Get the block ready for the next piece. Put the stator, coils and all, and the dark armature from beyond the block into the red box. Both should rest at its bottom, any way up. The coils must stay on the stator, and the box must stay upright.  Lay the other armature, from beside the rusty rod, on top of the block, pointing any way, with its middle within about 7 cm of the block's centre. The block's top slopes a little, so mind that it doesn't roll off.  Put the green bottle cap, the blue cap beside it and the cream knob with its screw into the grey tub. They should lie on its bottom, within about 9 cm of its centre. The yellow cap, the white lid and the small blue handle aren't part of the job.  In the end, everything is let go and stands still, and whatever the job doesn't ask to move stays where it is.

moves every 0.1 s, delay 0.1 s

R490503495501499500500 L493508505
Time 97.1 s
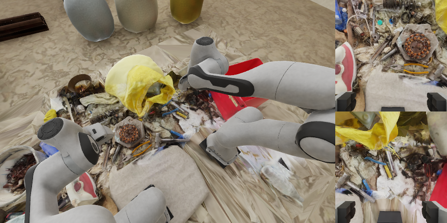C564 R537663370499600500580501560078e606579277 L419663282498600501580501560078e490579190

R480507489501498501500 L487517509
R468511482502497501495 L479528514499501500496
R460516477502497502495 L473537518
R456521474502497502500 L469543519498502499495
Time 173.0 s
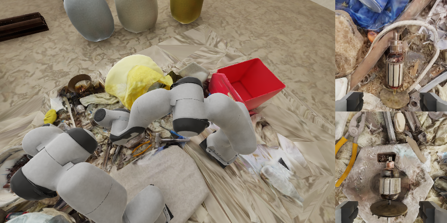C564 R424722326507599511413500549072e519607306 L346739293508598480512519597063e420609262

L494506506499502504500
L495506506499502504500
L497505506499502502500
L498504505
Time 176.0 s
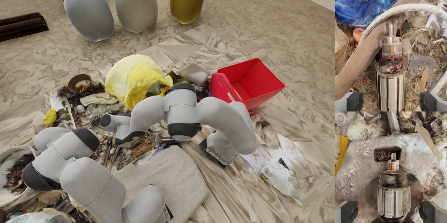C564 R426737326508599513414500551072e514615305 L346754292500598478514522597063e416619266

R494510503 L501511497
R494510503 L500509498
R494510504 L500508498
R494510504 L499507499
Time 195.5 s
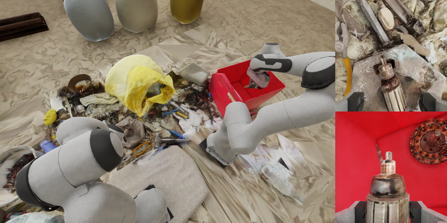C564 R661709402506594466491534594046e643597319 L416730315514597517437495578061e446587257

R497550504 L481514476497530505500
R497550505 L481515476497530505500
R498549506 L482515477497530505500
R499549507 L483517479497530505500
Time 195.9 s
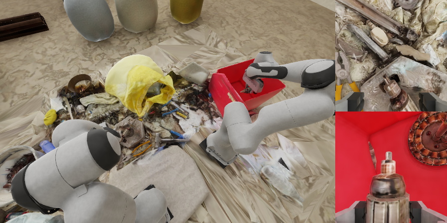C564 R660724402506594467491534594046e649605322 L412732309513599511461494592061e445587256

R499550507 L484518481497531505500
R499545507 L484520482497530505500
R499541506 L483523482497529505500
R498535506 L481529482496529506500
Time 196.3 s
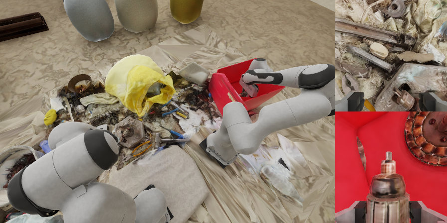C564 R660737402505594467491534594046e654614326 L408733304510599506487495599061e443588256

R499531505 L479534481496529506500
R499528505 L479539483497529507500
R498525504 L482540486497528506500
R498520504 L485536490498523505500
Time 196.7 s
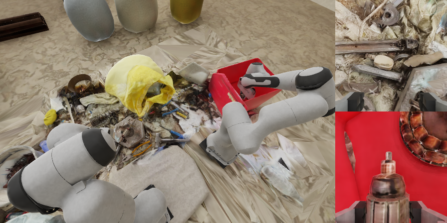C564 R661745402505594467491533594046e656619328 L404737299506600502509498600061e441589257

R498517504 L487533493498520504500
R498515503 L487530495499518504500
R498513503 L487528497499517504500
R497512502 L487528497499516504500
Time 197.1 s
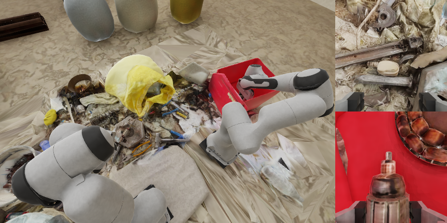C564 R661750403504594467492533594046e657623329 L403742296503600499527500596061e438593260

R497511502 L487527498499514503500
R497511502 L489525499499512502500
R497511502 L490523500499510502500
R497510502 L490521502499508502500
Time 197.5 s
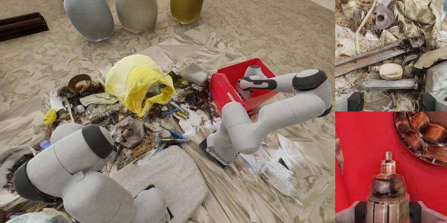C564 R661752403504594467492533594046e658625330 L402744295501600498534501594061e437594261

R497509502 L490520502499507502500
R497507502 L490520503500506502500
R497506502 L491520503500506501500
R497506502 L494520501499505501500
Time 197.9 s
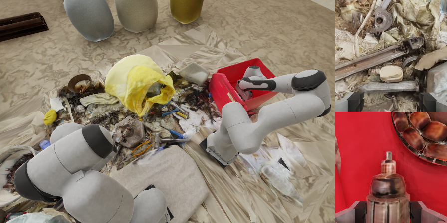C564 R661753403504594467492533594046e658625330 L400744296499600499538501593061e436595262

R497506501 L497518498498503499500
R497506501 L499514496
R497505501 L501508496
R498503501 L501502497
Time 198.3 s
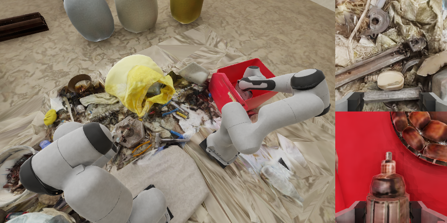C564 R661754403506594466492534594046e657626331 L399749296499600498540502591061e434599265

R498501500 L501498499
L501496500
L502495500
L502496500
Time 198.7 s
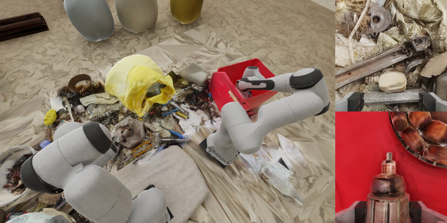C564 R660754404506594467491534594046e657626332 L399750296499600498540502592061e434599265

L502496500
L502496500
L502496500
L502496500
L502497499
L503498498
L503499497
L503499497
